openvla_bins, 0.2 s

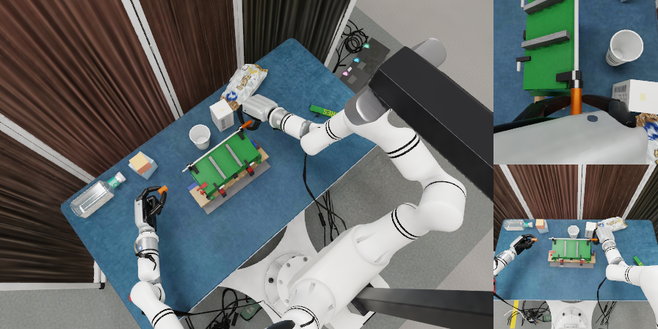R -5 -128 1122, -38 59 72, -63 -73 26, 13, tips -10 82 127, -8 119 133, -15 88 81, -33 87 76, -52 92 73. L -260 80 1054, 64 -76 11, -65 -45 61, 18, tips -7 78 136, -5 120 143, 6 89 89, 23 90 84, 42 97 82. Camera 1201, 0 -33 -94

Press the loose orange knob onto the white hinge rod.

128 128 128 128 128 128 0 128 128 128 128 128 128 128 128 128 128 128 128 128 128 128 134 119 127 136 135 128 0 128 128 128 128 128 128 128 128 128 128 128 128 128 128 128
